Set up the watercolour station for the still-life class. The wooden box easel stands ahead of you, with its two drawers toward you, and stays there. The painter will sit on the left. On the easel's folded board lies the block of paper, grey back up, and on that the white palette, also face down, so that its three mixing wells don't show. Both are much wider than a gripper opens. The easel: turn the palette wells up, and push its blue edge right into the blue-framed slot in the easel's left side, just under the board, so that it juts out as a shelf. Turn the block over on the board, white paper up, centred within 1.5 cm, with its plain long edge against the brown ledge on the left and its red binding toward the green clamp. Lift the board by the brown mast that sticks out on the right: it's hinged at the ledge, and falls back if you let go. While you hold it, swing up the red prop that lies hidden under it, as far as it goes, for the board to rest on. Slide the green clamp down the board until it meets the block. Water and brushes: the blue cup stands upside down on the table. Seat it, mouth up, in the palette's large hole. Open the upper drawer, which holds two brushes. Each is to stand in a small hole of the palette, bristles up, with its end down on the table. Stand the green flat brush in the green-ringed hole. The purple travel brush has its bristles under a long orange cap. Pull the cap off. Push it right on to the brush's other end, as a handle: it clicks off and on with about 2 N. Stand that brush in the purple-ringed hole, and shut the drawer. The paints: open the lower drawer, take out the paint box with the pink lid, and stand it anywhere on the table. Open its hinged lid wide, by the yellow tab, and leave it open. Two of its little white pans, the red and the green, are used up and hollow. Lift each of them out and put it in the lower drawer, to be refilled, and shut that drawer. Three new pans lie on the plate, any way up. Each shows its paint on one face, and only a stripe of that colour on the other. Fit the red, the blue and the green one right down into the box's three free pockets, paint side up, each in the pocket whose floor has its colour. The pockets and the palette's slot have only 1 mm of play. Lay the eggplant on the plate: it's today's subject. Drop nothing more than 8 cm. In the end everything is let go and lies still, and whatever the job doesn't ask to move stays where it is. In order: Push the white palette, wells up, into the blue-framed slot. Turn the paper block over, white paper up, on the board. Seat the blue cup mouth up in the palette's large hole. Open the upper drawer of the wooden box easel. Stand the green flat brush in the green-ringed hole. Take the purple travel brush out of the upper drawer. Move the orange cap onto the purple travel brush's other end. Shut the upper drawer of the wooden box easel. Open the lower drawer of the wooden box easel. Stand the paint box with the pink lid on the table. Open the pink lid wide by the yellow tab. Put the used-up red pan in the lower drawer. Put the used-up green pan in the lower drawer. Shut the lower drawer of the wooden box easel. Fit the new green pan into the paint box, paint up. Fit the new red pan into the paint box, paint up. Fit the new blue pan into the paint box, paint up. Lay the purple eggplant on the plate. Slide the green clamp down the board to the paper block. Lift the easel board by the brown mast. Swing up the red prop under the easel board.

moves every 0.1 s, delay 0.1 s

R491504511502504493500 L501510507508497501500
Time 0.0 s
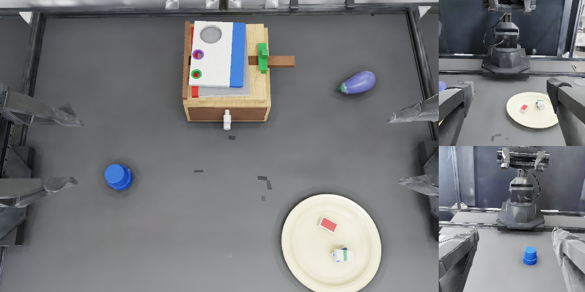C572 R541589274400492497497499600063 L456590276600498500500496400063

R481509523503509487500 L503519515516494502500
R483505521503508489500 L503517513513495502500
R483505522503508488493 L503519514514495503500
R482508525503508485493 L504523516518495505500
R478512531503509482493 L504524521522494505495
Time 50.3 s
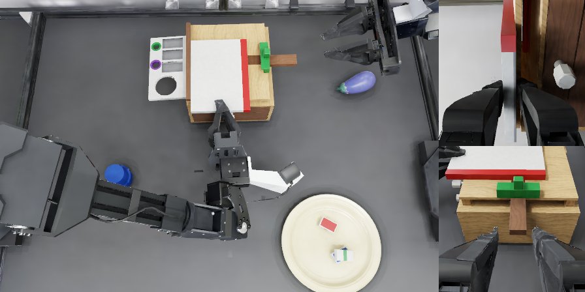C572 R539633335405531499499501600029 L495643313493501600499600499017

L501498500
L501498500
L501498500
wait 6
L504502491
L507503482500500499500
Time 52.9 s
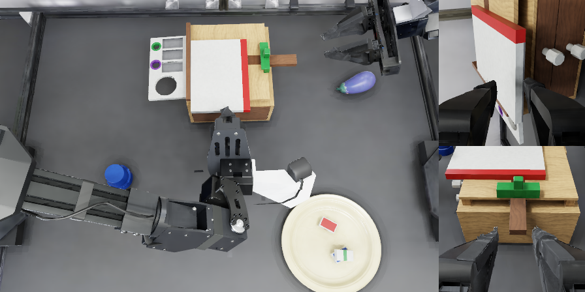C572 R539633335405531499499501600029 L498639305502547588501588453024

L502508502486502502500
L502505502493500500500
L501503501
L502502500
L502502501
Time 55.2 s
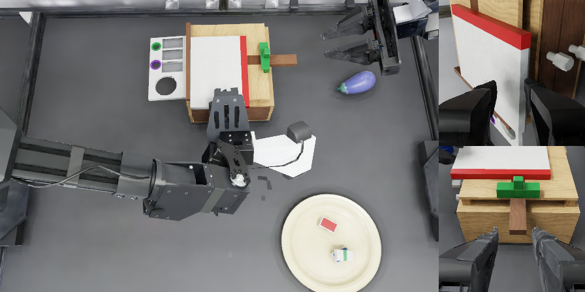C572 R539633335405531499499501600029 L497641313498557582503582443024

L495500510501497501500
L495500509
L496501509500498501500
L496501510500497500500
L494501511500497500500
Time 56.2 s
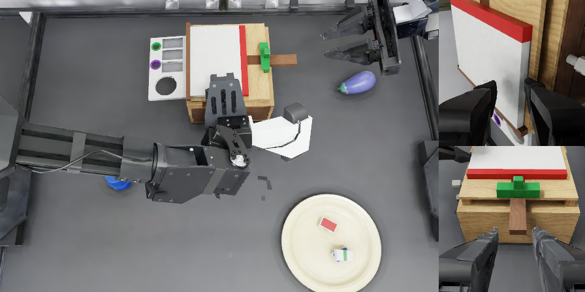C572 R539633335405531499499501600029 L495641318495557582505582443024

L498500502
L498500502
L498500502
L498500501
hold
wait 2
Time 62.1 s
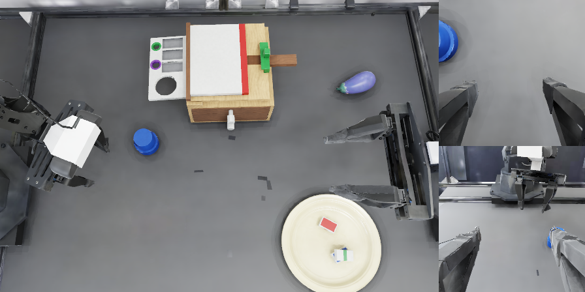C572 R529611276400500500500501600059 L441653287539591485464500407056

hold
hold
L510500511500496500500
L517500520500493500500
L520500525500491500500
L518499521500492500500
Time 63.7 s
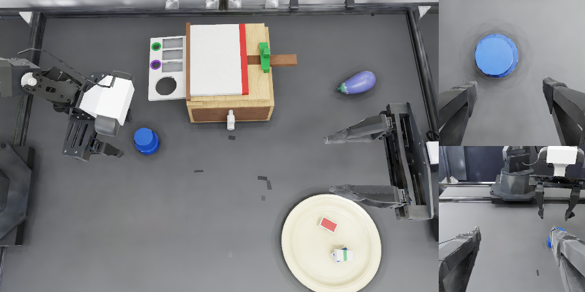C572 R529611276400500500500501600059 L452654301540591491479500402056

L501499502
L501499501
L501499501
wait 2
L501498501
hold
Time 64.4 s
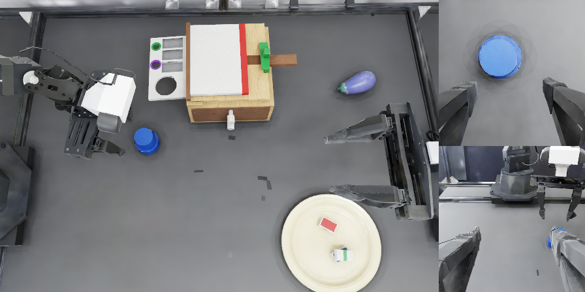C572 R529611276400500500500501600059 L452654302540591492480500402056

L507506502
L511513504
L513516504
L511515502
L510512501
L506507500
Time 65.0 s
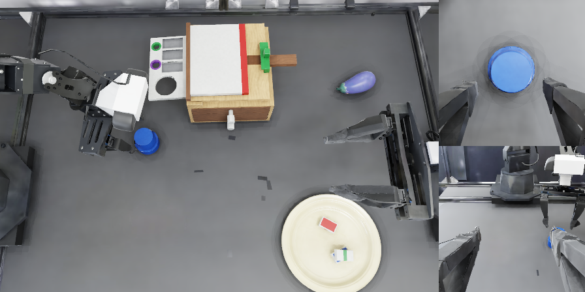C572 R529611276400500500500501600059 L457659304541591492482500402056

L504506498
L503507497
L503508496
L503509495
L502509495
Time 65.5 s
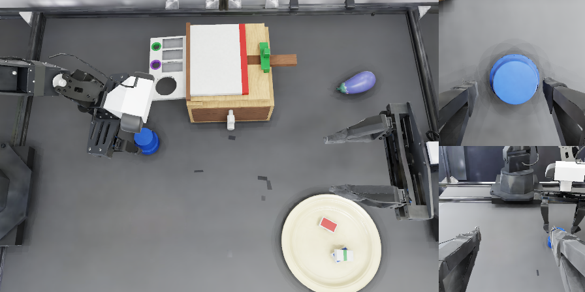C572 R529611276400500500500501600059 L458661304541591492482500402056

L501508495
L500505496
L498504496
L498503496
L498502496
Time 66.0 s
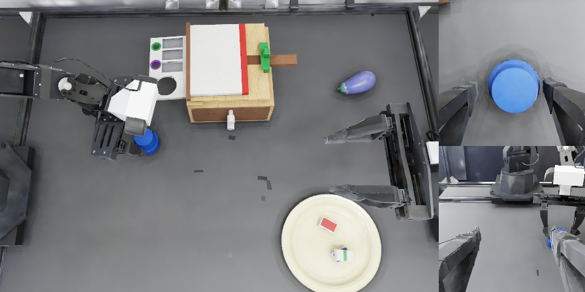C572 R529611276400500500500501600059 L459663304541591493482500402056

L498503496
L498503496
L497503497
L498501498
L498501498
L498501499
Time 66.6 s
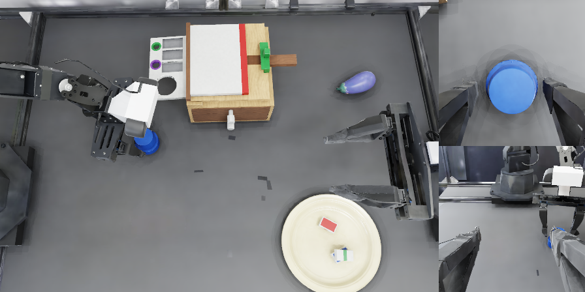C572 R529611276400500500500501600059 L459663303541591492481500402056

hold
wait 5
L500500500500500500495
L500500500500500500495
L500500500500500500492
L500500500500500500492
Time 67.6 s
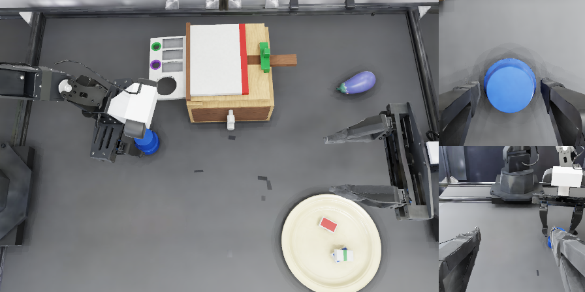C572 R529611276400500500500501600059 L459663303541591492481500402050

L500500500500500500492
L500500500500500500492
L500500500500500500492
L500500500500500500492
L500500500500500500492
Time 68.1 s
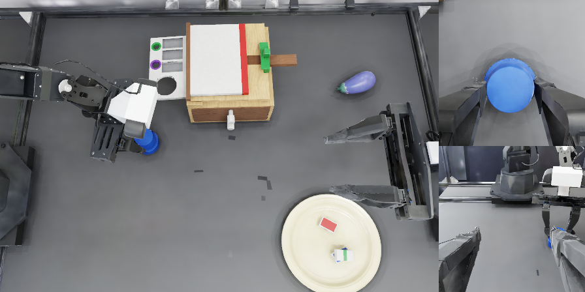C572 R529611276400500500500501600059 L459663303541591492481500402039

L500500500500500500495
L500500500500500500495
L500500500500500500506
hold
hold
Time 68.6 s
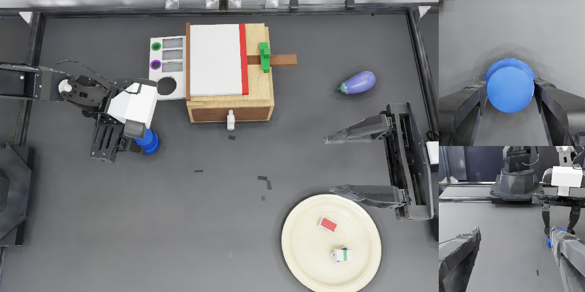C572 R529611276400500500500501600059 L459663303541591492481500402039

hold
R486499493500498502500 L500488498503502499500
R473497487500496503500 L501475496506505497500
R463492481500494505500 L502465494508507496500
R474491485500495504500 L502475495505505497500
R474491484500496505500 L502485495507507497500
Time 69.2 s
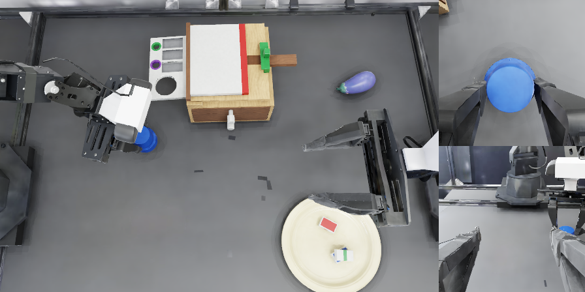C572 R520611272400498496496501600059 L459655301543590495474507404039

R469490480499495507500 L502491493509509497500
R468490478499495508500 L502492491510510497500
R467491479499495509500 L504491491510511496500
R465490478499495510500 L505491492511511495500
R467489480499496510500 L505491493510510495500
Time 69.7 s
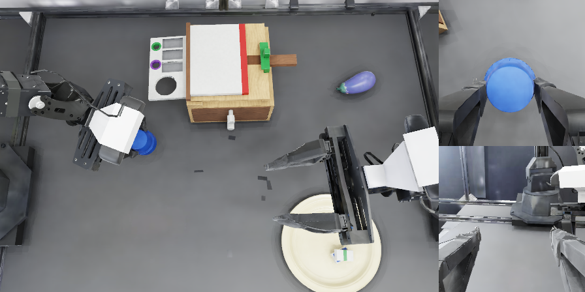C572 R507610265401490490490501600059 L459652298546589501461521410039

R465492482499497508500 L507490492511512494500
R462495485500498506500 L508488491513513493500
R471495490500498504500 L507491493510510494500
R485493494500499503500 L507489492511512493500
R495491496500499503500 L508488491512514492500
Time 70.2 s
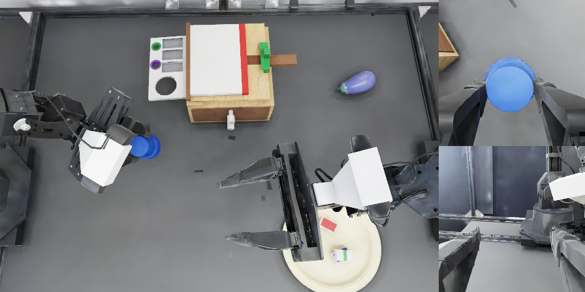C572 R494611261402484488487501599059 L461648294554584506449538423039

R498491496 L509486488514516491500
R499491497 L509485486514516490500
R499491497 L510484486515516490500
R499491497 L510485487515515490500
R500492497 L510485487515515490500
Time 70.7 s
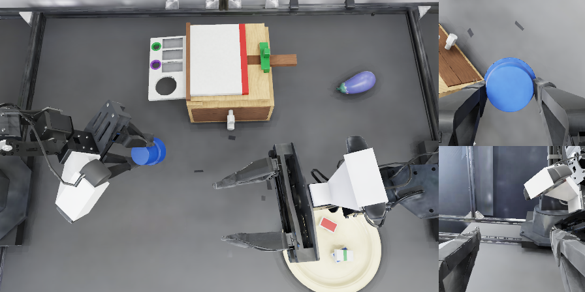C572 R493611261402484488487501599059 L465642289566574508439560449039

R500494498 L510485486515516490500
R500495499 L510484485515516490500
R501495499 L510485485515515490500
R501497500 L511484485516514489500
R501497500 L511484485516514489500
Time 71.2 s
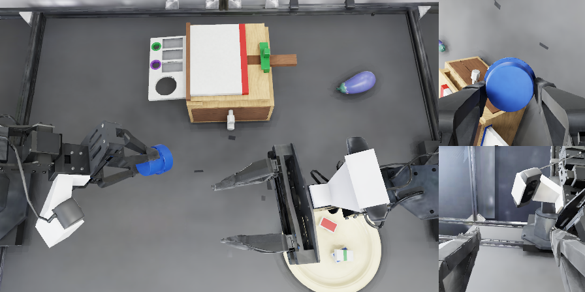C572 R493610260402483487487501599059 L468637283577563507439576478039

L511484484515512490500
L511484484514511490500
L512484484514510490500
L513483484514511489500
L512483484515511489500
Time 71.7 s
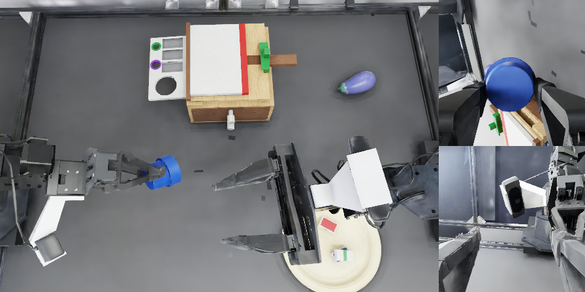C572 R493609260402482487487501599059 L473629275588548503452587514039

L512482483516512488500
L512482482516512488500
L512483482516511488500
L512484482516512488500
L512483480515512487500
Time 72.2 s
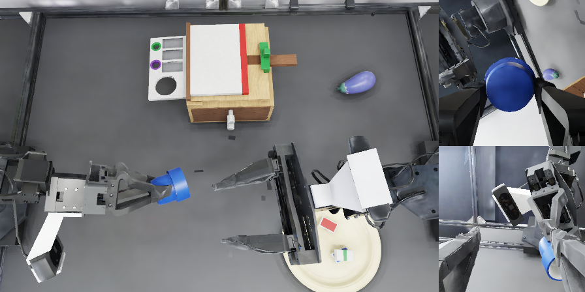C572 R493609260402482487487501599059 L477622268595532497472585544039

L512482482514511487500
L510482482512510488500
L509484485509509490500
L507488490505506493500
L507487492503504494500
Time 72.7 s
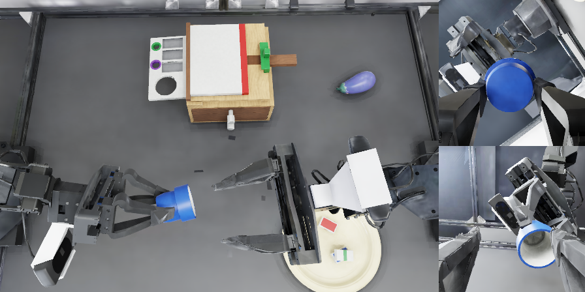C572 R493609260402482487487501599059 L480617262597520488491578562039

L507488493503504494500
L507488492503504493500
L507487492503504493500
L507487492504504493500
L507487493504504494500
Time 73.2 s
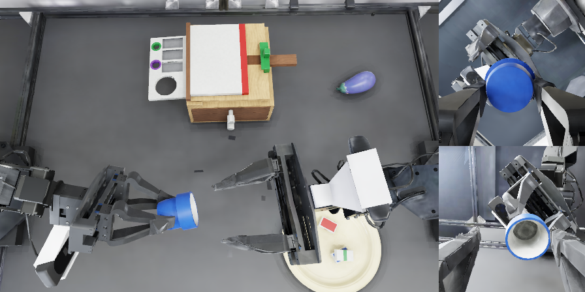C572 R493609260402482487487501599059 L480615260598515484499575566039

L507489494502503495500
L505492496500502497500
L505494498
L505494499
L505494500
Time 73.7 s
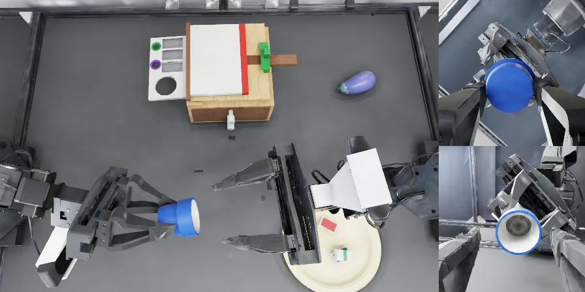C572 R493609260402482487487501599059 L481614258597513481504572569039

L504494500
L503495501
L502497501
L501499501
L501499500
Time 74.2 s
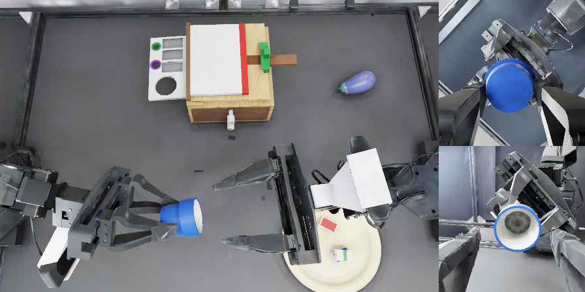C572 R493609260402482487487501599059 L482612258598511481505573568039

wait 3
R493502499
R488504498
R485506498
R486506499
R488506499
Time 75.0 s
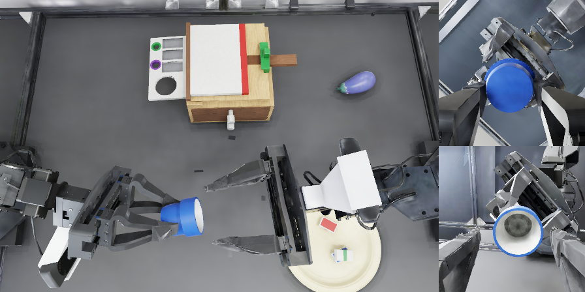C572 R490609259403482487486501599059 L482612258598511481505574568039

R489506499
R489505499
R489505500
R490504500
R493503501
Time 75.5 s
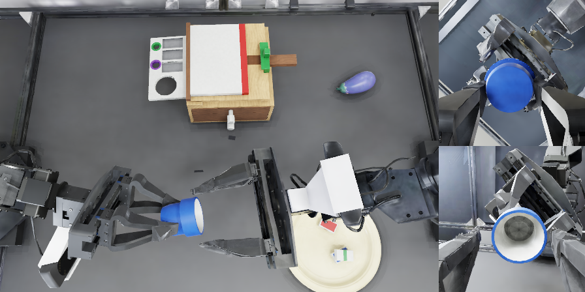C572 R486610259403482486486500599059 L482612258598511481505574568039

R496504502
R497502502
R498503502
R498503502
R498503502
R498503502
R498501501
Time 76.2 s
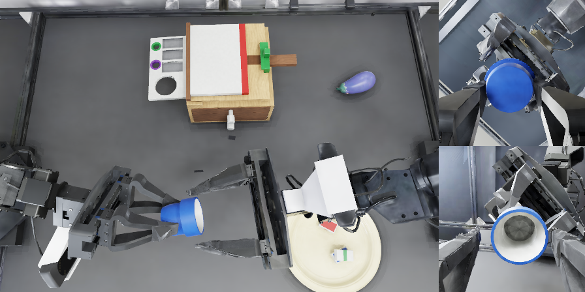C572 R485611259403482486486500599059 L482612258598511481505574568039

hold
hold
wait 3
R500500500500501500495
R500500500500501500495
R500501499500500500490
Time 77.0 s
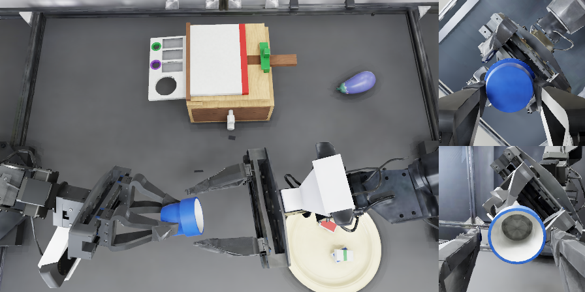C572 R485611259402482487487501599057 L482612258598511481505574568039

R501500498500499500490
R501500498500500500490
R501500499500500500490
R500500500500500500490
R500500501500500500495
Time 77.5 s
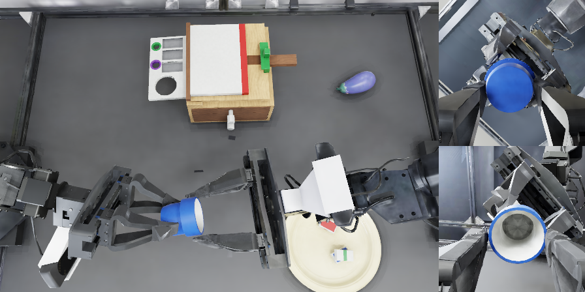C572 R485611259402482487487501599047 L482612258598511481505574568039

R501499500500500500495
R501500500500500500495
R500499500500500500505
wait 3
L500500501500500500516
L500500501500500500516
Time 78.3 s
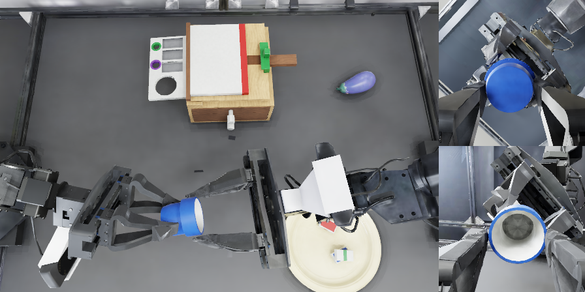C572 R485611259402483487487501599047 L482612258598511481505573568044

L500500500500500500510
hold
R500498500
hold
R500498500
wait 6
R501494507501502498500 L485499503498500501500
R502490514501503495500 L471499506496499502500
R502486521502505493500 L460501509494498503500
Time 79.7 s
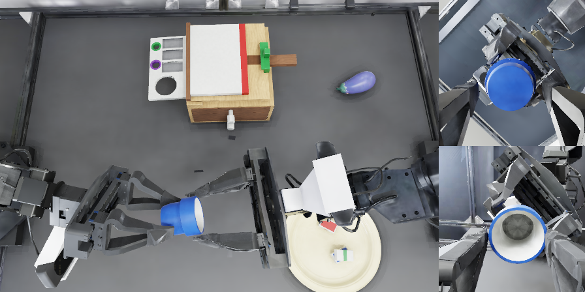C572 R485610259402484487487501599047 L480611258598511481505574567054

R502492519502504494500 L469503507496498503500
R498504523503505488500 L481501507490497505500
R493515528504507482500 L488499506484496508500
R490517534504508478500 L492501507481495510500
R488515536504508478500 L495505507481494511500
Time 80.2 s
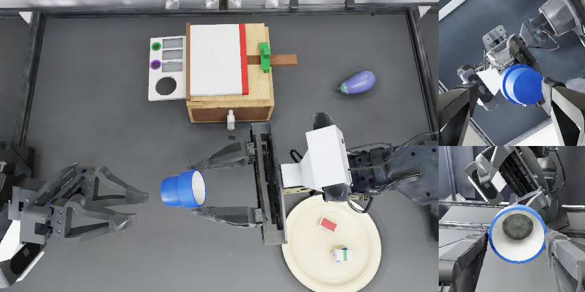C572 R484610270400505495495498600047 L470609261597515483496586551054

R488514536503508478500 L496507507481493511500
R487514535502508478500 L496506506480493511500
R486513535501507478500 L495506506479493511500
R484513534501506478500 L496503505480493510500
R486516535501506477500 L496502506481492509500
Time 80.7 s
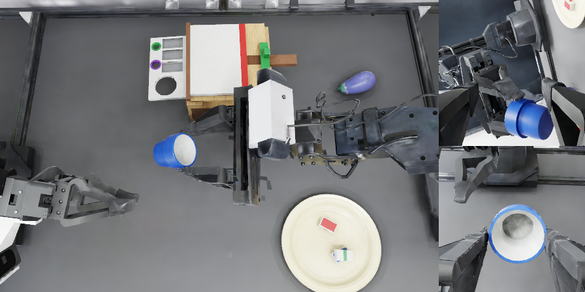C572 R479615284407537506504496600047 L467612264596526486477595521054

R487517535500506477500 L496503506481491510500
R488516534499506478500 L496502506480490510500
R489517534498506478500 L496503506480490510500
R489516534498505478500 L495503505479490510500
R490517535498504477500 L495502505480489509500
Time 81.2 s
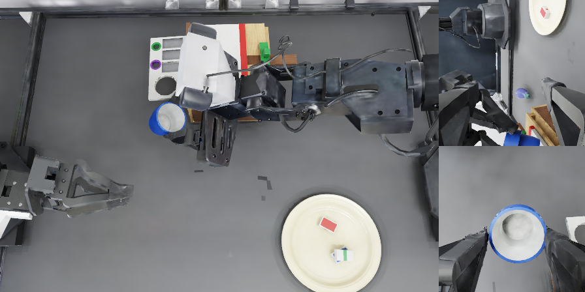C572 R474621298425565512511494599047 L465614266592537490462592490054

R490517535497504477500 L496502506480489509500
R490518535496504477500 L496502506481488509500
R490518535496504478500 L496502506482487510505
R490519535496503478500 L496502505483487510505
R491520536495503479500 L496502506486487509500
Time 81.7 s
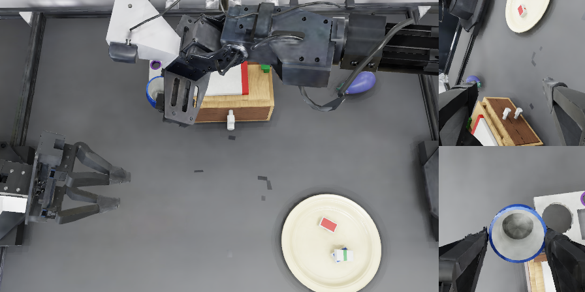C572 R470628312452587511514496599047 L463615269588547493455576453059

R491521536495503480500 L496502505487489509500
R495513525496502488500 L497501502493494506500
R499517517497501492500 L498500502491493506500
R500518512498500495500 L499500503489491506500
R500518509499500496500 L500500503490492505500
